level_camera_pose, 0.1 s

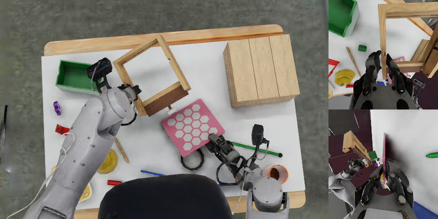R 142 1279 136, -55 43 71, 23 90 -37, 5. L -97 1228 262, 16 91 37, 84 -33 43, 13. Camera 1345, 0 99 17, 100 0 0
R535820284445543571523590463005 L476807316516591537584467543013

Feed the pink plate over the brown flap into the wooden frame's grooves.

R536820284445543572522590463000 L476807316516591538584467543000
